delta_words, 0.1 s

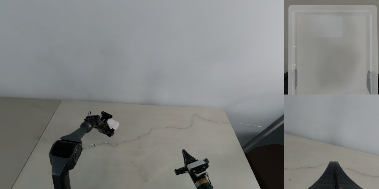R 231 707 289, -29 12 95, 95 -5 30, 0. L -213 897 511, 15 95 27, 87 0 -49, 94. Camera 964, 2 72 69, 100 -3 0

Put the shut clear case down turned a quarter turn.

L left 23 down 5 away 21 cw 2 tipright 1 close 7
